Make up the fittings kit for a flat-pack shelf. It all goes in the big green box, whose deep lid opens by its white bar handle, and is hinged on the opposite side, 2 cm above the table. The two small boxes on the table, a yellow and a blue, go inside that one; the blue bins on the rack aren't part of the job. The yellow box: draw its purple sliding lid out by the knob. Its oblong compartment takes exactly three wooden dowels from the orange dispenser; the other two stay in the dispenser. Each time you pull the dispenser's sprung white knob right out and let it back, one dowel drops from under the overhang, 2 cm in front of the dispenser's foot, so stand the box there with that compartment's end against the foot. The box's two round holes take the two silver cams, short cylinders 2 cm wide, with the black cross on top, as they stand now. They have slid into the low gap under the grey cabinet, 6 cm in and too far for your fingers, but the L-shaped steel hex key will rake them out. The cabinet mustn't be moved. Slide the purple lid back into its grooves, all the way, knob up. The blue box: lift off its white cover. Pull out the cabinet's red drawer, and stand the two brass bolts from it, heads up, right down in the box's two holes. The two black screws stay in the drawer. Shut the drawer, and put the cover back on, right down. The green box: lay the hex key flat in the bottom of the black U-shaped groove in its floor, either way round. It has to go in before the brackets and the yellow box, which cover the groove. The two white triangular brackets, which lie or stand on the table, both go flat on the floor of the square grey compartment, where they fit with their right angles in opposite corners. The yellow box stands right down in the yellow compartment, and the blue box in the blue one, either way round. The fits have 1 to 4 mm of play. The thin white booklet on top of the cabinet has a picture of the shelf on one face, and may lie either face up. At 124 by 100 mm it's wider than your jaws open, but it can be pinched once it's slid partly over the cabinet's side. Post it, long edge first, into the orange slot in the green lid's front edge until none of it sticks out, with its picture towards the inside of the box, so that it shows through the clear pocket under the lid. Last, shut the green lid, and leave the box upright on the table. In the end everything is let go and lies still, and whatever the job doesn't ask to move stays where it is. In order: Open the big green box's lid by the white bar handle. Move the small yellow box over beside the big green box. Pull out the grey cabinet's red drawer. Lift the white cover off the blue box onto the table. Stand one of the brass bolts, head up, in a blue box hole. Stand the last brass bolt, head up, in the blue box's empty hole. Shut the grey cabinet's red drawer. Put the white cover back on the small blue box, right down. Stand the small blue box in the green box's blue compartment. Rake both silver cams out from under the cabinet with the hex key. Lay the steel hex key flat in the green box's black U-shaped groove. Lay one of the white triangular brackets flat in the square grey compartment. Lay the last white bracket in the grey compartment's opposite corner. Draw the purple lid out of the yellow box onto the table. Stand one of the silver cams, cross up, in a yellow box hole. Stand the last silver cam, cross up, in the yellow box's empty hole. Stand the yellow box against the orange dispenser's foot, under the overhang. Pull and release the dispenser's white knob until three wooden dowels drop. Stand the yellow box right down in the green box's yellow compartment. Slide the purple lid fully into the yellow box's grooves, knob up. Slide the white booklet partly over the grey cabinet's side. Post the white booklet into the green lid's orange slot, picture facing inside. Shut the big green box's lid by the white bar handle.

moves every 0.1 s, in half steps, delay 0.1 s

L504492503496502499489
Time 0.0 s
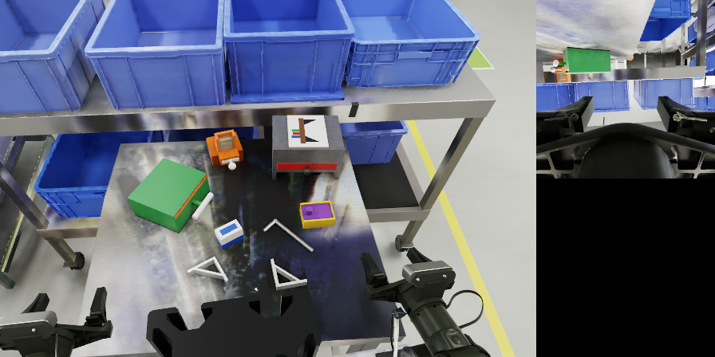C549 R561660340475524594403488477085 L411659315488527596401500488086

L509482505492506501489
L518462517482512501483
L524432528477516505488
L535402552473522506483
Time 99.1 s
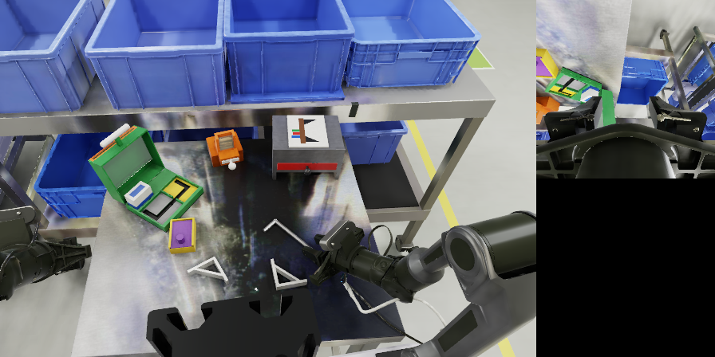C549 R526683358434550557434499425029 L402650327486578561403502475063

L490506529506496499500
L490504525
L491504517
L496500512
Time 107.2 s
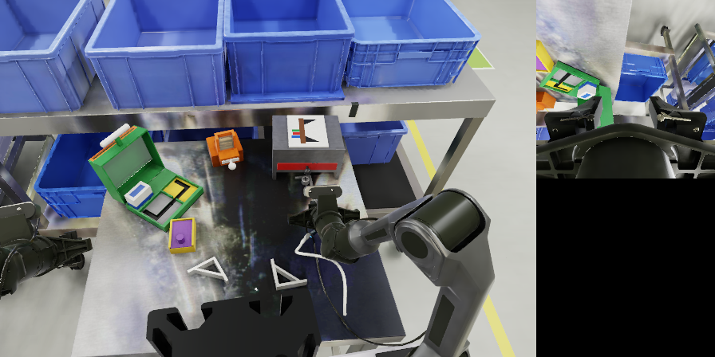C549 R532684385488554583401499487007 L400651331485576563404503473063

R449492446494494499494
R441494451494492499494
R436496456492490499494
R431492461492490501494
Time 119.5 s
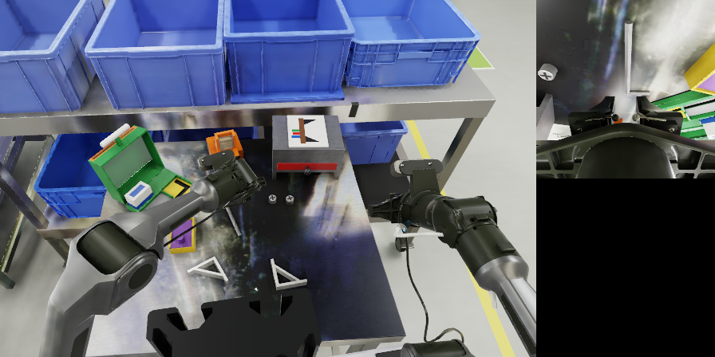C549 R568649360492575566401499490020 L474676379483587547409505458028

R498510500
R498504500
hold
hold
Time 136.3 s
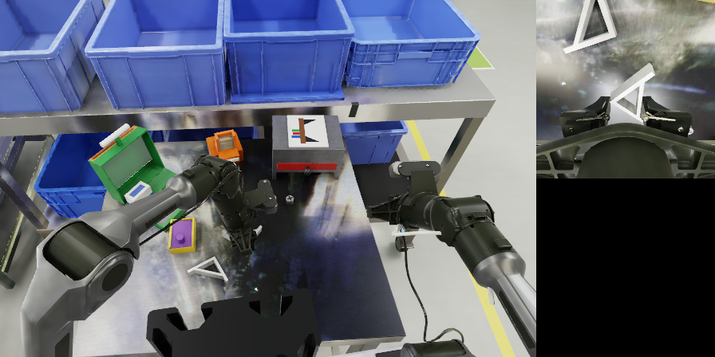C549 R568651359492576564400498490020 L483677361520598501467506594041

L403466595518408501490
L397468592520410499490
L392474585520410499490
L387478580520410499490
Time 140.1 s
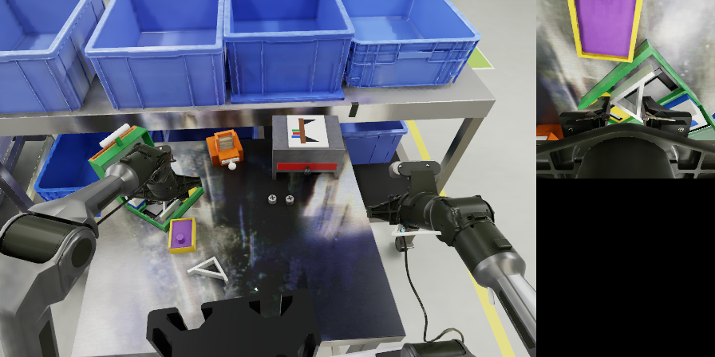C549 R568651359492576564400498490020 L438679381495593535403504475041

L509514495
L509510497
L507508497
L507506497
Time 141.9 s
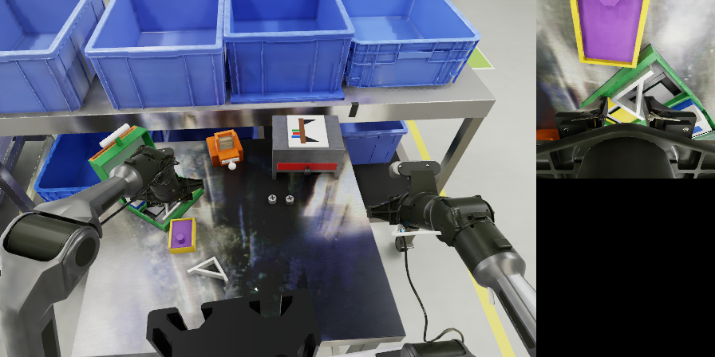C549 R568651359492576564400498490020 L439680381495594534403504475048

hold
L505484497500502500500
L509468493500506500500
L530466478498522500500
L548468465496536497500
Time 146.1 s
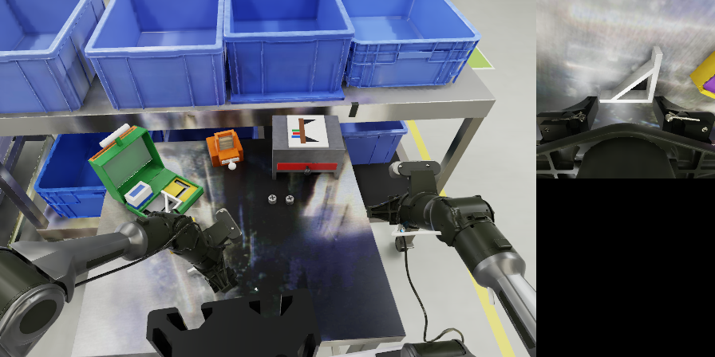C549 R568651359492576564400498490020 L472685344531594516446504584075

L498500500500498500460
L498500500500498500460
L498500502500498500460
L498500502500500502460
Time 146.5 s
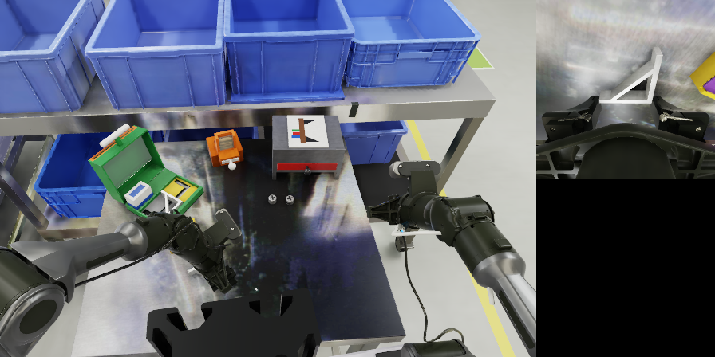C549 R568651359492576564400498490020 L472685344531594516446504584066

L500500500500500500460
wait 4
L499482504500498500490
L499466506
L495444523498484498490
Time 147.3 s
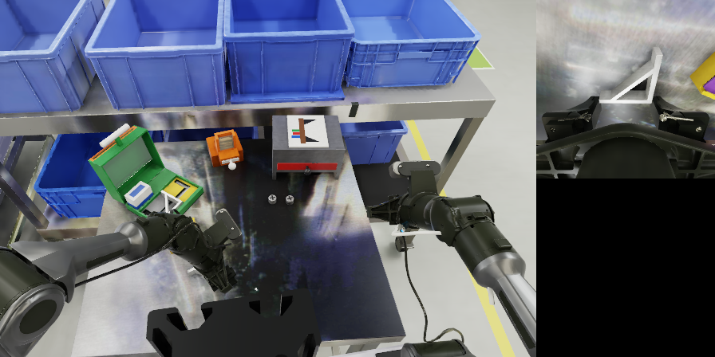C549 R568651359492576564400498490020 L472684344531594516445504584066

L494426542498474498490
L482416564497454495490
L470412576492440497490
L451426582490428499490
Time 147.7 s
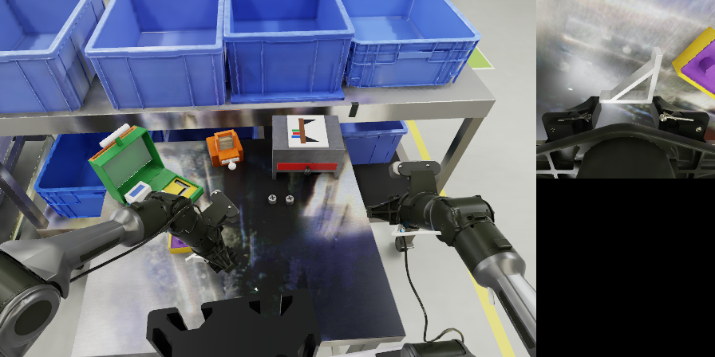C549 R568651359492576564400498490020 L471675350529594519432506573066

L437444582490422501490
L426468576489418504490
L420478573489416506490
L413486568493414507490
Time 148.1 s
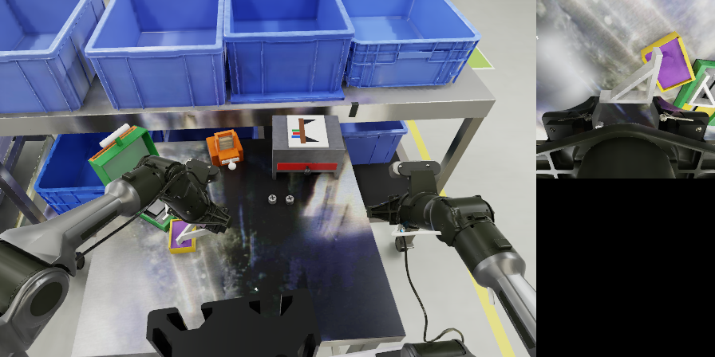C549 R568651359492576564400498490020 L462668361519595524407509536066

L407490565495414507490
L404492561499414508490
L400490558501416510490
L395488553504416511490
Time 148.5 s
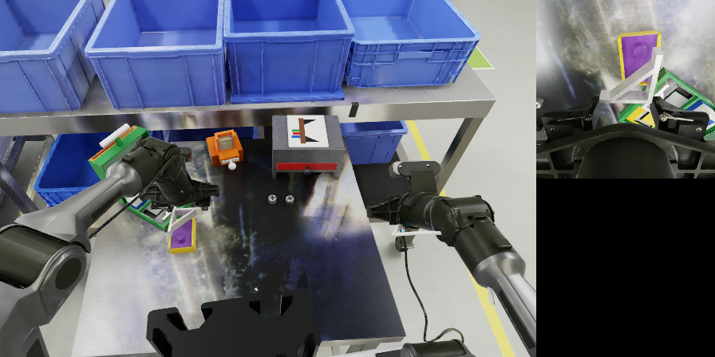C549 R568651359492576564400498490020 L450669369503597525401507488066

L391486551506414513490
L395486543508416513490
L399486538510420512490
L411488529510430512490
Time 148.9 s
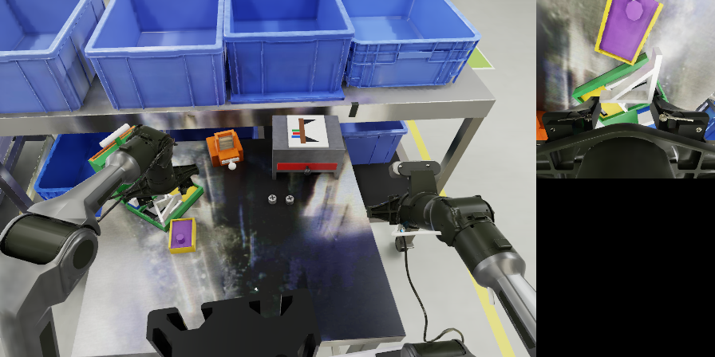C549 R568651359492576564400498490020 L438671376488596524417503444066

L420488524511438510490
L431492518509450509490
L439494513507458509490
L454498507505472509490
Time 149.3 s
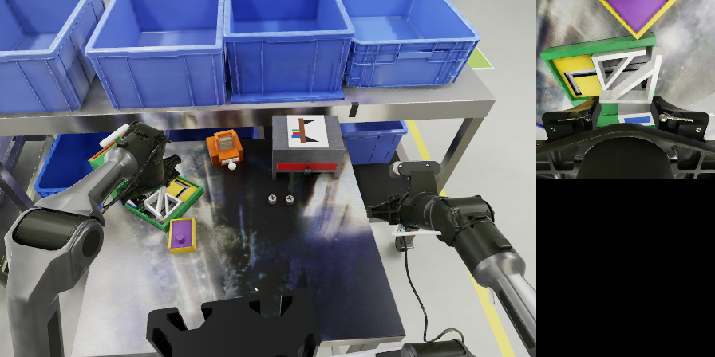C549 R568651359492576564400498490020 L430674381479595522440505420066

L467500503505482509490
L475490502504492511490
L478482501502496510490
L480482499501500510490
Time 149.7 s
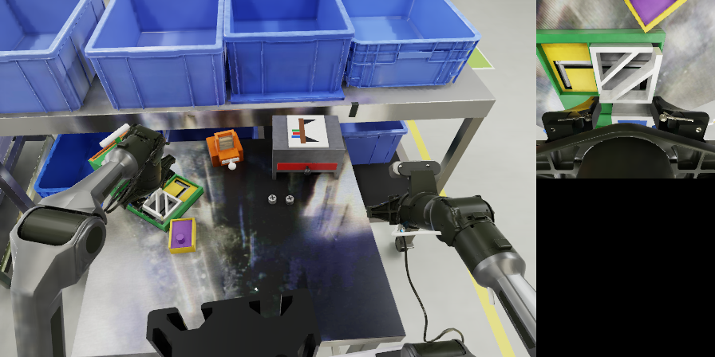C549 R568651359492576564400498490020 L429677381477595520449506414066

L480482497501500510490
L480482497501500510490
L480482497501500510490
L482482497501500508490
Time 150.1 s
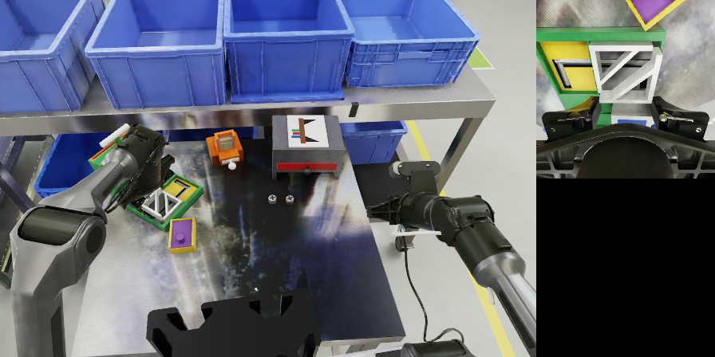C549 R568651359492576564400498490020 L428677382476595520449505414066

L488484498501500506490
L490486499
L494488499
L498490500
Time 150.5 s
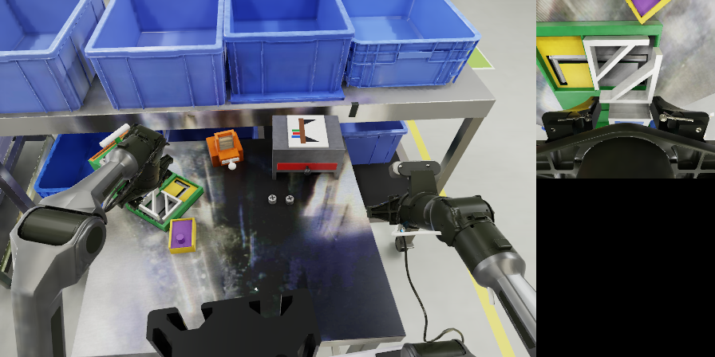C549 R568651359492576564400498490020 L426677381473594520448503414066

L500492500
L502494500
hold
hold
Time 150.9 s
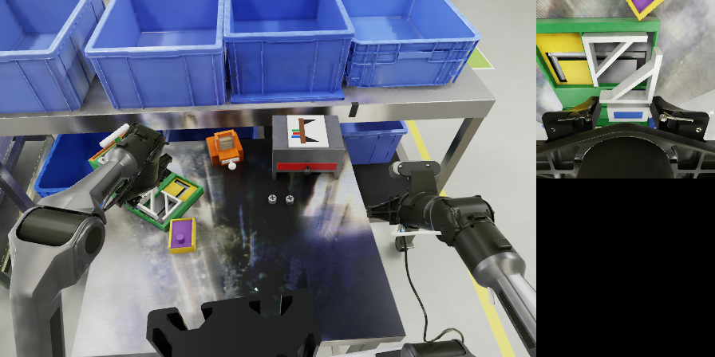C549 R568651359492576564400498490020 L426676381472594520448503415066

hold
L500508500
L500518500
L504520501
L508522499500498500490
L512522502
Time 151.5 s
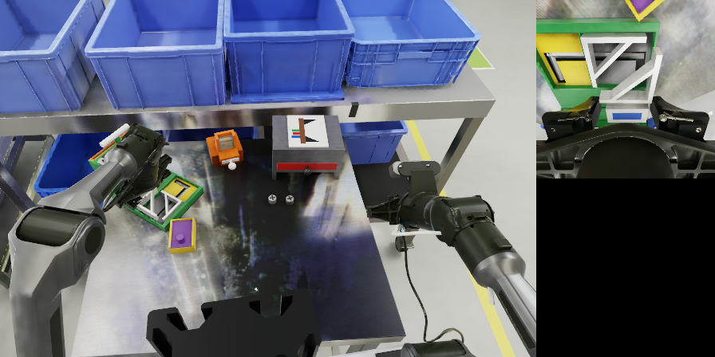C549 R568651359492576564400498490020 L426676381472594520449503414066

L512524502
L508528501
L506532501
L504532501
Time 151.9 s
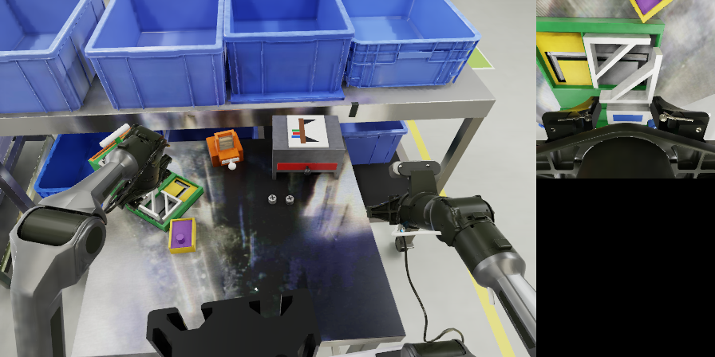C549 R568651359492576564400498490020 L426677381472594520451504413066

L504528501
L504524501
L504520501
L504518499
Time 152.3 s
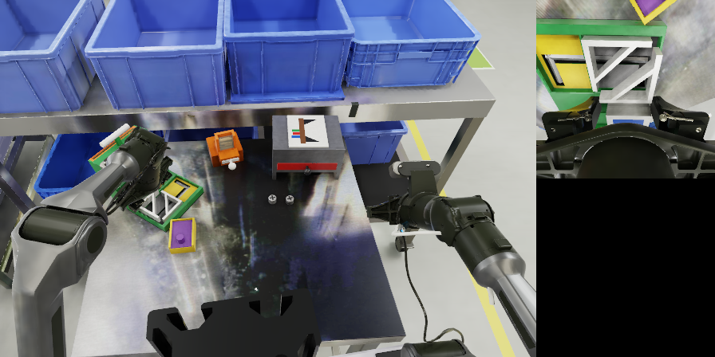C549 R568651359492576564400498490020 L426679382472594521451504413066

L504518499
L504518499
L504514499
L504510499
L502504498
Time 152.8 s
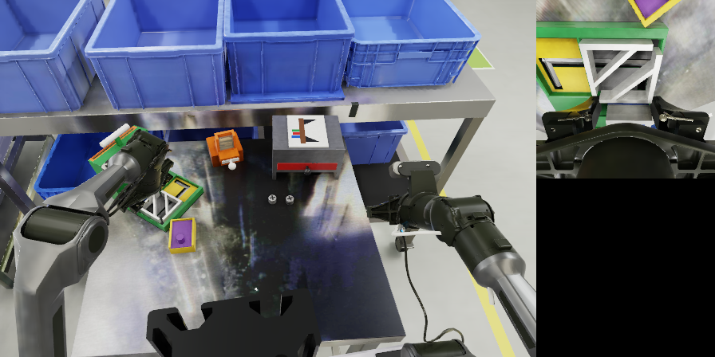C549 R568651359492576564400498490020 L426680381472594520450504413066

hold
hold
hold
L500500500500500500514
L500500500500500500507
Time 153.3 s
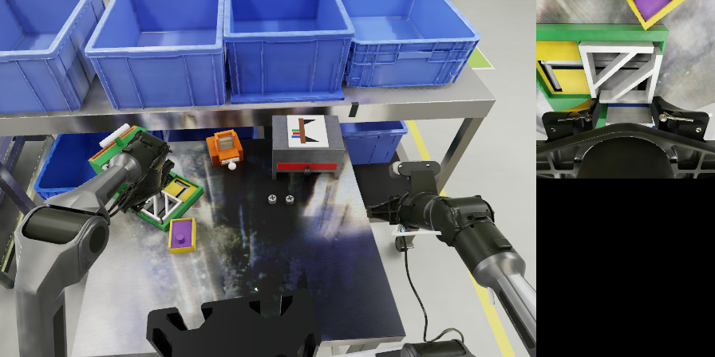C549 R568651359492576564400498490020 L426681381472594520450504414066

L500500500500500500505
hold
hold
hold
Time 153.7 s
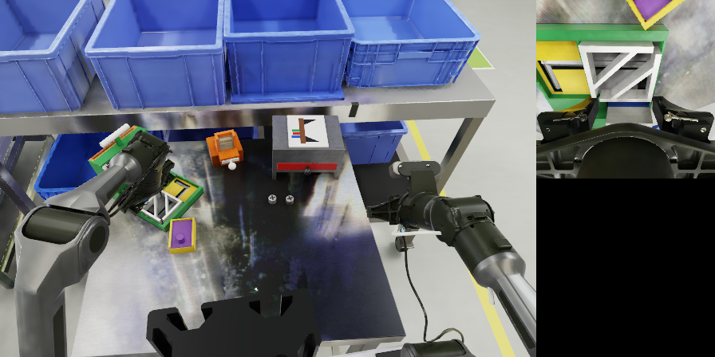C549 R568651359492576564400498490020 L426681381472594520450504414073

hold
L505482497498502500500
L509464497498504500500
L526456488496520497500
L542450476495532495500
L567454455491552491500
L584464436488566488500
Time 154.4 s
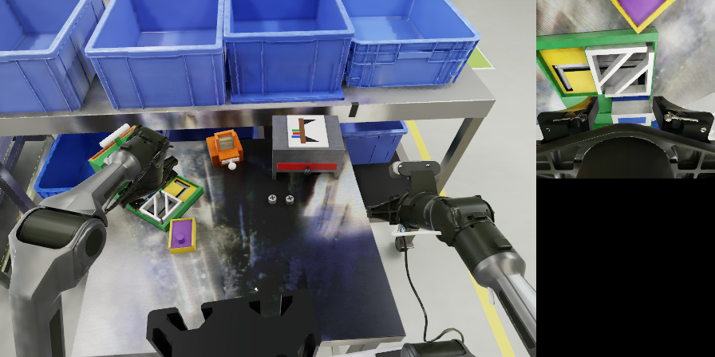C549 R568651359492576564400498490020 L430675380475594522440503420073

L591484420486576488487
L593498417486580488487
L580510421488574488479
L570516425489568490485
